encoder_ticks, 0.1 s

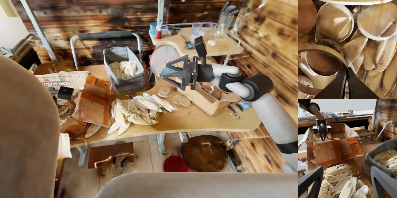R joints 1 39 -2 -139 35 30 -51, 474 -7 198, 22 97 -10, 98 -22 0, 69. L joints -53 86 -63 -101 6 8 -65, 405 408 46, -4 -11 -99, -99 -12 6, 3. Torso joints 480. Base. Camera 65 61 483, 70 -1 -71, 0 -100 1
2065,2488,2020,467,2450,2384,1465,69,1445,3027,1335,900,2116,2135,1309,3,480,0,0,2048

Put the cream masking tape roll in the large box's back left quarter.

2065,2488,2020,467,2450,2384,1465,69,1444,3029,1331,897,2112,2139,1311,0,480,0,0,2048
